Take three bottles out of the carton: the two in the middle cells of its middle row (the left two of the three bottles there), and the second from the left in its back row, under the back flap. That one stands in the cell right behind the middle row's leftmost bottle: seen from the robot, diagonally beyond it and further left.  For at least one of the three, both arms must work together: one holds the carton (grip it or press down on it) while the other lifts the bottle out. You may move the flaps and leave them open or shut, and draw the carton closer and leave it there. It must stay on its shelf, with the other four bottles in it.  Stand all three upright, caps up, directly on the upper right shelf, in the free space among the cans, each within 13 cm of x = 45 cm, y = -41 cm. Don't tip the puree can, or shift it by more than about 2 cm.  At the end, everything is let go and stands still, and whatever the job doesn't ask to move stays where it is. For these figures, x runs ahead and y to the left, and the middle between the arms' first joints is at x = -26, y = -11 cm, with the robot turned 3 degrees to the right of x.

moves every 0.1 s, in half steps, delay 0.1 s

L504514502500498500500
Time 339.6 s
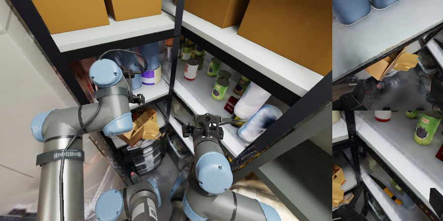C551 R540625336515556581599489489087 L461625364498588547600501503087

L517548507502490500500
L533590507502480500500
L547622504506474501500
L552628496508474501500
L549612488510476499500
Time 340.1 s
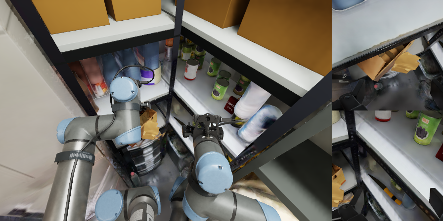C551 R540625336515556581599489489087 L467641365491587549599502515087

L535576487508484497500
L517536492504492498500
L504510498
hold
hold
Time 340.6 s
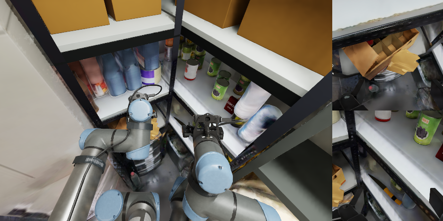C551 R540625336515556581599489489087 L473654363488585551597500524087

hold
L500504504
L497514514502496502500
L494532529502494504500
L493552541504490504500
L492568549504490504500
L492582551506486503500
L492592549506484505500
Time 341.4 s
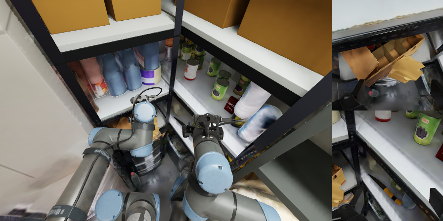C551 R540625336515556581599489489087 L471663371482583553595501530087

L492600543508482505500
L491604535508482505500
L490604523508482505500
L491600511510484505500
L490594501510484505500
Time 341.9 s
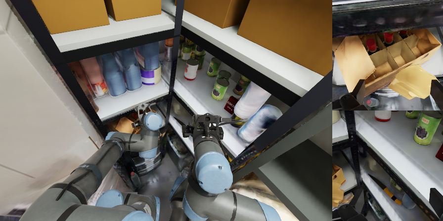C551 R540625336515556581599489489087 L469685379472578556590502543087

L489586491510484503500
L491574485510486503500
L490562481510488503500
L492550481508490503500
L492536483506492501500
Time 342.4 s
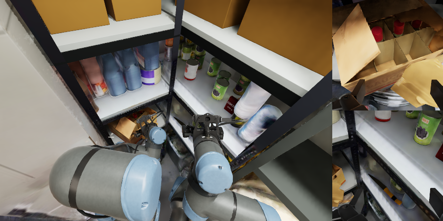C551 R540625336515556581599489489087 L467702377463572559585501553087

L497522486
L499510492
L500504498
hold
hold
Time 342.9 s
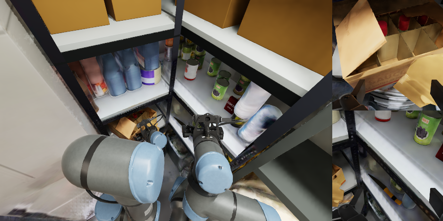C551 R540625336515556581599489489087 L466706375461571559584500555087

hold
R503500508500500500460 L495504506500498502460
R506500518500500500460 L489504513502498502460
R508500523500500500460 L482504522502498502460
R510502525500500500465 L482502524502500502461
R510500523500500500481 L482504524502500502476
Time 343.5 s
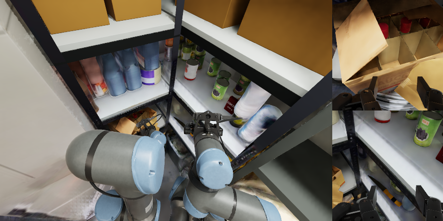C551 R541625339515556582599489489051 L464707377460570559583500556050

R510500525500500500490 L484504523502500502486
R508500523 L482504524
R508500525 L482502524502500502500
R506502524 L480502524
R506500526 L478502524504500502500
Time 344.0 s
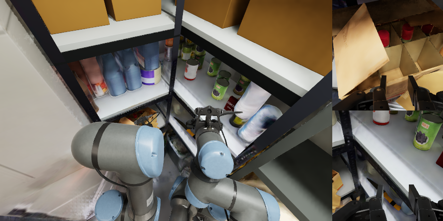C551 R543625344515556582599489489037 L460708382459569560583500556031

R502500518498502502500 L479494510502502502500
R497500512 L479486492500502504500
R492498505498502504500 L480480480498504504500
R492496505500502504500 L480480480498504504500
R496496504 L485486487
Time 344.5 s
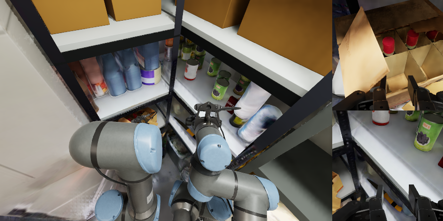C551 R543625347515557581599491488037 L455706382459567561584502554031

R494498503 L487486485498504504500
R494498501500502502500 L486486481497506506500
R492498499 L484482475495506508500
R492496501500504504500 L484482477495506506500
R494496501 L486486481496506504500
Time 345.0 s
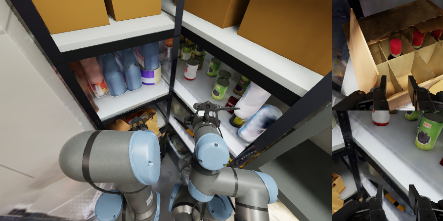C551 R542625347515557581599493486037 L452702378458567561586507551031

R492496501500502504500 L484488481497508506500
R492496499498502504500 L484488479497508508500
R488496497 L482486475495510510500
R490498499 L486488479495508506500
R492498499500502502500 L486494479495508506500
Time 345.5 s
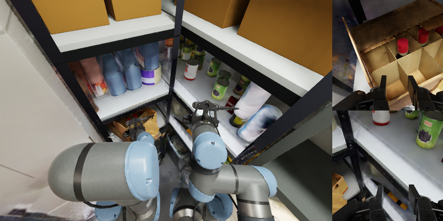C551 R540624347515558580599495485037 L448700374458567562588514545031

R492496499500504504500 L484498479495508508500
R490496499500504504500 L482502475495510510500
R490496499 L484500479495508508500
R490496499500502504500 L486500481497508506500
R490496499 L488500483497506506500
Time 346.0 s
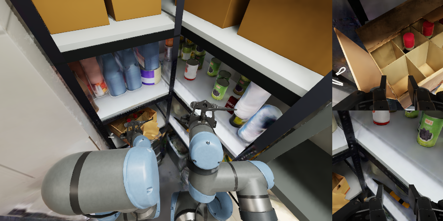C551 R538624347516558580598498483037 L445700369458567561590521538031

R490496499500504504500 L488502483497506506500
R492498499 L491502485496506504500
R493488509 L503490492495508506500
R498480520 L518478498495510508500
R498474526 L531470505493512511500
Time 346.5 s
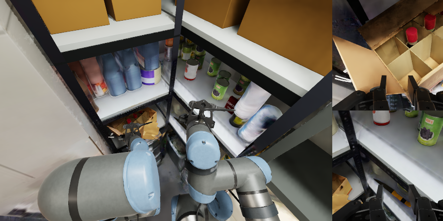C551 R536623347516558580598499481037 L443699366458567561591527532031

R498476524 L528472504495512510500
R497486516 L518480504497506506500
R499492508 L508490501
L500496502
hold
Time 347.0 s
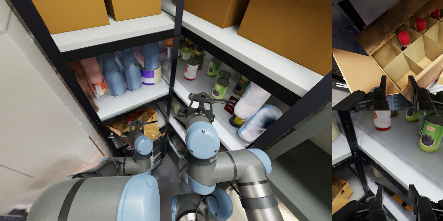C551 R536619351516558580598499481037 L448695366458567561591533526031

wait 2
L500500502498502500500
L502506504494508503500
L503516508488518505500
L503524512483526508500
L503532514477532508500
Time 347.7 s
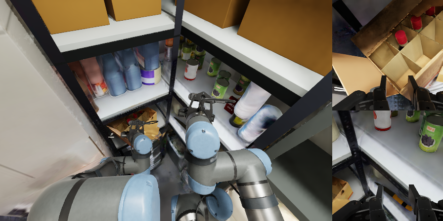C551 R536619351516558580598500481037 L448696367461569561592535519031

L507536513475538508500
L507536515475544508500
L508536517477546510500
L508532517479546508500
L507530515483546508500
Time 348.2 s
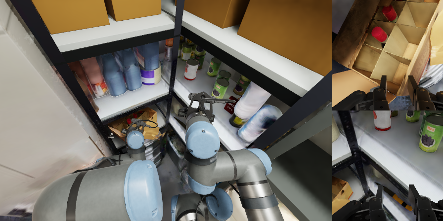C551 R536619351516558580598499481037 L450704371475578557589542482031

L507524513484544505500
L507520513488540505500
L505516512492534503500
L503510510496526502500
L502506504498516502500
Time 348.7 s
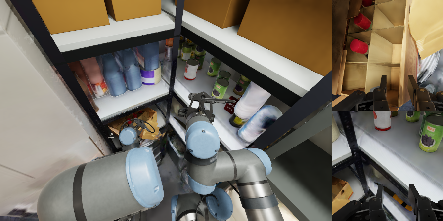C551 R536619351516558580598499481037 L451709374490583555576542451031

L502506500498508500500
hold
hold
hold
hold
